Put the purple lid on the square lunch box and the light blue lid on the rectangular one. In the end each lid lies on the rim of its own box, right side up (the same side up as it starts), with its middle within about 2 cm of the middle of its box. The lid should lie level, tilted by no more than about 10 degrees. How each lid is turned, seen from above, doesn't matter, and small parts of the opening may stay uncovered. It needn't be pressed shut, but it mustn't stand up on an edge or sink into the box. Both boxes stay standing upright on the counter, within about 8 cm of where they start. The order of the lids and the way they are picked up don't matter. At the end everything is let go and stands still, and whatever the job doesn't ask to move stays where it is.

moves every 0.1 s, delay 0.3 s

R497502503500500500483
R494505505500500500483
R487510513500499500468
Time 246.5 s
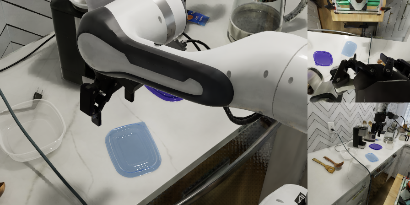C547 R479697424497600493433493426088e568636345

R480514519501499500478
R473519526501498500468
R469522530501496499478
R470519529501496499486
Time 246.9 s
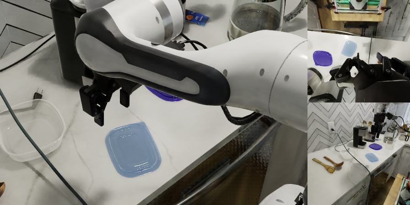C547 R477700425497600494433493426058e565635347

R469518531502495499478
R468518533502495499483
R466518535502495499482
R475512528502496499489
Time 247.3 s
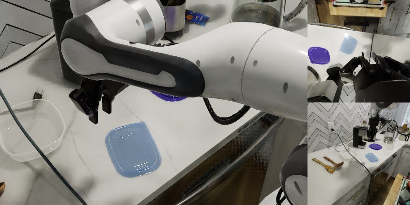C547 R469707432497600494435494424036e559633353

R474513529502496499481
R472514531503495499483
R469516534503495499483
R475512527503496498493
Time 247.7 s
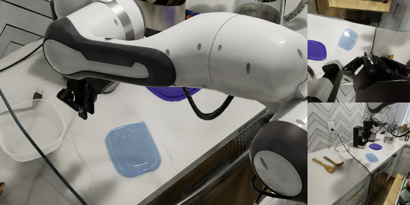C547 R461713439498600494437494422018e550632361

R474514529503496498500
R472515531503495499500
R468518535503495499500
R475513528502496499500
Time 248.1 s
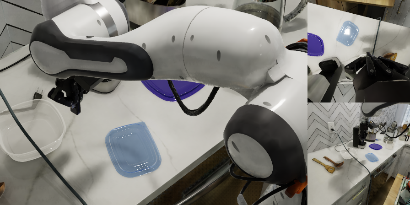C547 R454719446499600496440496420000e543632368

R473515529502496499500
R471516531503495499500
R468518535503495499500
R474513528503496499500
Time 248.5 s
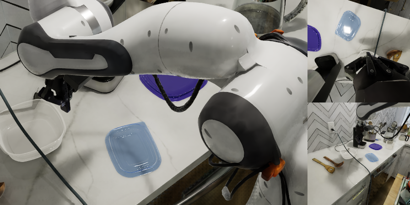C547 R448724453499600497442497419000e535634374

R474517528503496499500
R474519529503496499500
R473520529502497499500
R478516524502497499500
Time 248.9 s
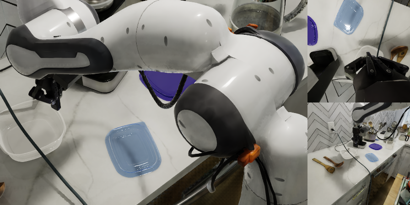C547 R441730460500600498444498417000e528637381

R481516521
R485515517
R488514515
R490512513
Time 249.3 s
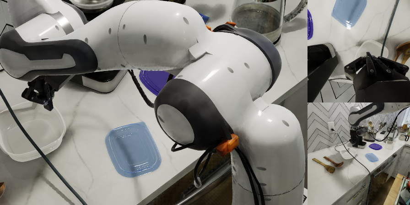C547 R435737465500600498446499416000e521640386

R491509512
R493507510
R494506509
R495506508
